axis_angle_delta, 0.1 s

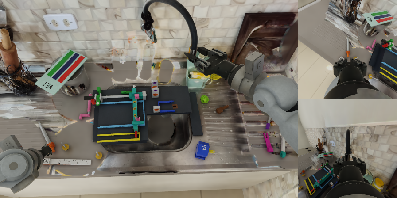R 622 -219 366, 77 57 -30, 59 -80 -1, 39. L 388 315 82, 42 12 -90, 54 -83 14, 15. Camera 126 -62 952, 48 -2 -88, -4 -100 0

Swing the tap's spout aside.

right position: 1.1 -1.3 -0.1; rotation: -0.04 0.01 1.00 0.6; gripper: 3.8
left position: 0.0 0.0 0.0; rotation: -0.40 -0.91 0.08 0.1; gripper: 1.4
